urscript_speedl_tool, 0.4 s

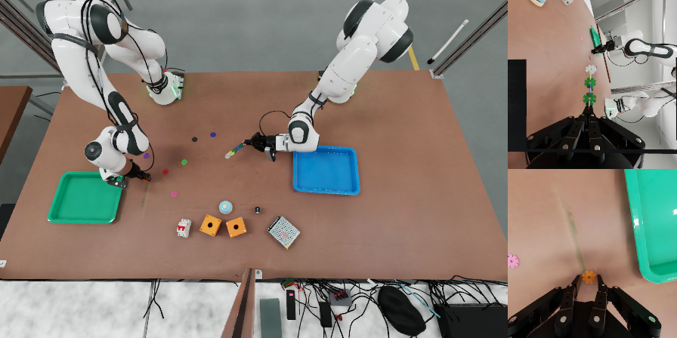R -585 1026 319, 0 100 1, -97 0 23, 39. L -48 937 480, -93 31 18, -25 -93 28, 2. Camera 1043, -1 94 34, 100 1 0

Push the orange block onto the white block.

speedl(in_tool([0.000, -0.001, 0.011, 0.00, 0.00, 0.00]), a=5) # right
rq_move(148) # right
speedl(in_tool([0.000, 0.000, 0.000, 0.00, 0.00, 0.00]), a=5) # left
rq_move(255) # left
